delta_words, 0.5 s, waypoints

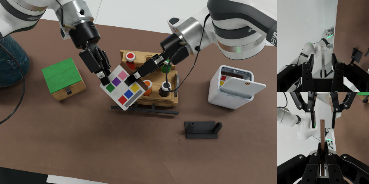R -10 440 248, -81 40 -43, 11 82 56, 7. L -82 450 249, 45 47 -76, 15 80 59, 44. Camera 777, 1 91 42, 100 -1 0

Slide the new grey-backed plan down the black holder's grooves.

R right 13 down 6 near 3 tipaway 3 ccw 1 tipright 1 close 7 L left 49 down 2 away 46 tipaway 12 cw 6 tipright 1
